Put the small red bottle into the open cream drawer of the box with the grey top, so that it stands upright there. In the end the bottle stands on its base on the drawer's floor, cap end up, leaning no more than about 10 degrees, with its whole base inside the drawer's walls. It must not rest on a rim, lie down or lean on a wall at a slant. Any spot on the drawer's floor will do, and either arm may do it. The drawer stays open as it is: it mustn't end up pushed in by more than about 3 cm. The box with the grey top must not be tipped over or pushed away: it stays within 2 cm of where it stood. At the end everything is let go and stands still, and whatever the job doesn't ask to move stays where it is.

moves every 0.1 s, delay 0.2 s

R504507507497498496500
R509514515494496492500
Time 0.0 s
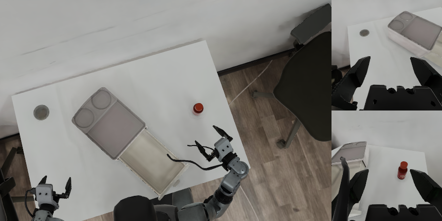C581 R532792275438528573577507563082e544796209 L401789237509557582600497491082e416789177

R515525526489494486500
R519532533487492482500e528471526
R520533532486492482500e525469528
R518531529487493485500
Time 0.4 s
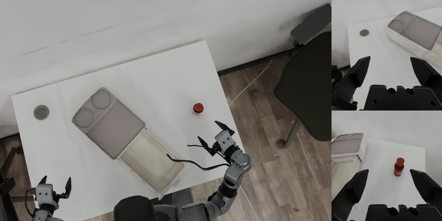C581 R535795280438538568575504566082e548793212 L401789237509557582600497491082e416789177

R510523521491495491500
R510517515493497492500
R507509507497499495500
R504501505e504492503
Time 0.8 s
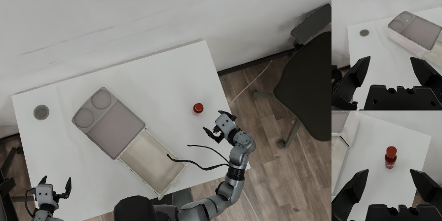C581 R542807290442561554569501573082e554783223 L401789237509557582600497491082e416789177

R502498502e504494500
R500495502
R499494503
R500494503
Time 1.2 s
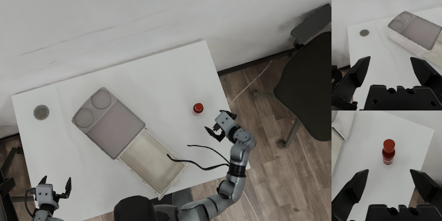C581 R544810290444565552568500573082e555782224 L401789237509557582600497491082e416789177

R500494503
R501496502
R500497501
R501499501
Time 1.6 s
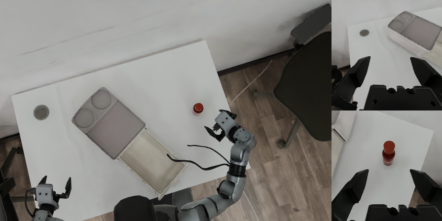C581 R543809291444564552568500573082e555781224 L401789237509557582600497491082e416789177

hold
hold
hold
hold
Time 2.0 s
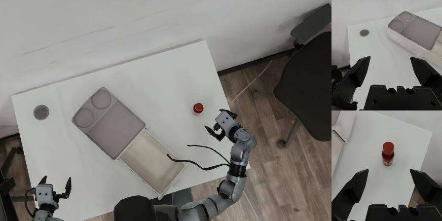C581 R543808291444564553568500573082e555781225 L401789237509557582600497491082e416789177

R491509508
R483518516
R477526521
R477531521497500498500
R478531519497499498500
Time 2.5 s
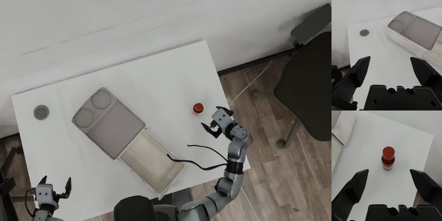C581 R539811295442562554568500573082e553782228 L401789237509557582600497491082e416789177

R482528516498499498500
R485525513
R488519509499499498483
R491514505498499498483
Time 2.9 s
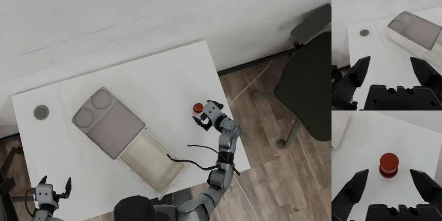C581 R532819303443562553568501573082e547783234 L401789237509557582600497491082e416789177

R495508501499499498460
R496504500499499499460
R496502500500499499460
R497502499500499499460
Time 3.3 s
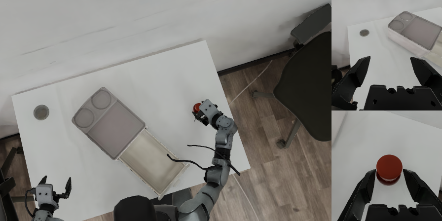C581 R530822305443564552568501573048e544783237 L401789237509557582600497491082e416789177

R497502500500499499460
R497502499500499499460
R497489499
R498474499499498500490
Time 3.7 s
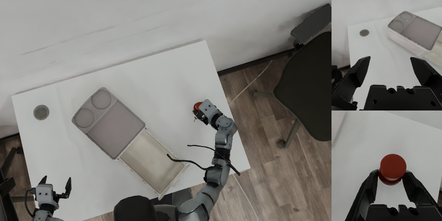C581 R530822305443563553568500573042e544783237 L401789237509557582600497491082e416789177

R495455496500493500490
R492442493501489500490
R480446484501487501490
R471456476500488502490
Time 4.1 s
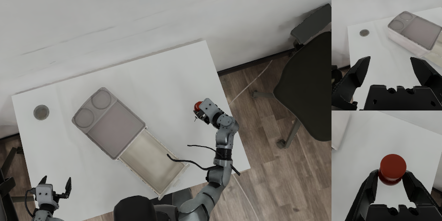C581 R530814304443565549565500576042e546781237 L401789237509557582600497491082e416789177

R477475481500492502490
R489487491501497501490
R498495499
R500496500e504496499
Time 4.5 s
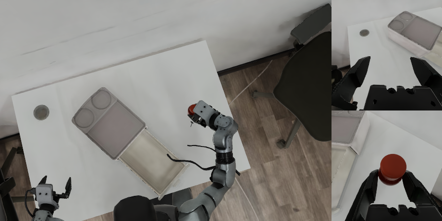C581 R522801298437565542555500583042e549779236 L401789237509557582600497491082e416789177

R501496501e504496499
R500497500
hold
hold
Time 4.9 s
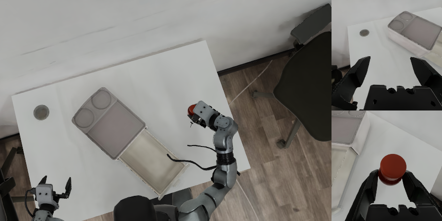C581 R522800298437565542555500583042e550778236 L401789237509557582600497491082e416789177

hold
hold
hold
hold
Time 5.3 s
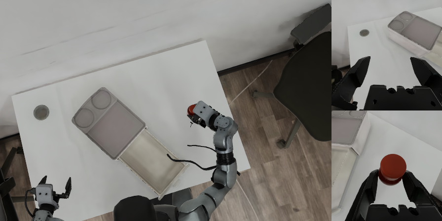C581 R522800298436564542555500583042e550778236 L401789237509557582600497491082e416789177

R491500491500495500490
R482500482500491500490
R468499468500484500490
R458499459500479501490
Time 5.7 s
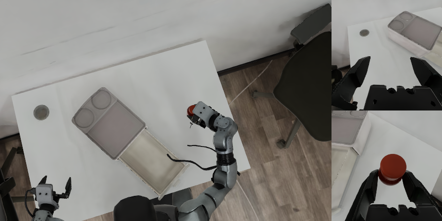C581 R521800296436564541553500585042e550778235 L401789237509557582600497491082e416789177

R452499454500476501490
R451500453499475501490e503501495
R452500452499475500490e502498498
R452502450499475500490
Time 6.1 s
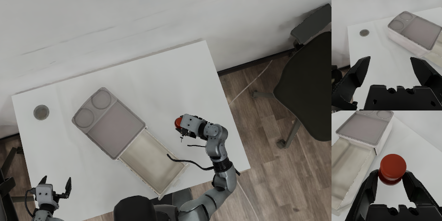C581 R508799283427564525532499595042e551781232 L401789237509557582600497491082e416789177

R451502450499476501490
R452502451499476501490
R457512454499481500490
R460524457498486500490
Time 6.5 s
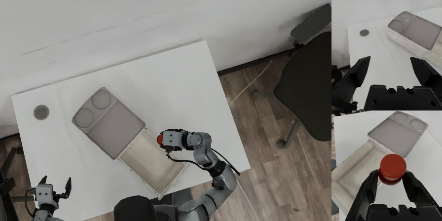C581 R491799267423563503503498600042e550782233 L401789237509557582600497491082e416789177

R474536471498493499490
R486542486
R496539496
R497533499
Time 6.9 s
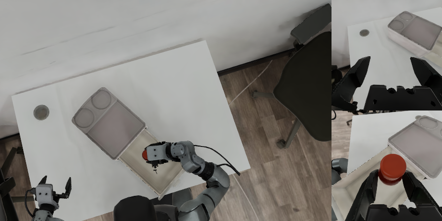C581 R480806254423563490487501599042e546786233 L401789237509557582600497491082e416789177

R498523500
R498517500
R498511499
R498508499
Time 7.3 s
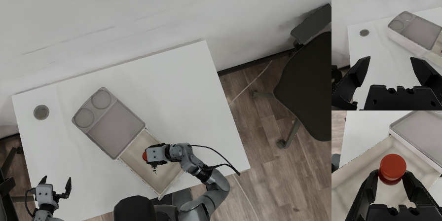C581 R479817254423563490488500599042e546789228 L401789237509557582600497491082e416789177

R498505498
R499504498
R499503498
R499502498
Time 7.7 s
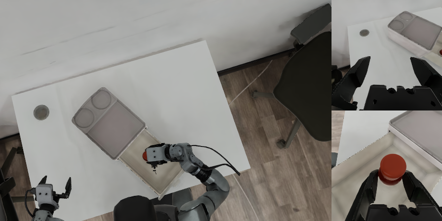C581 R479819254423563490487500599042e545789228 L401789237509557582600497491082e416789177

R498502499
R498502498
R499502499
hold
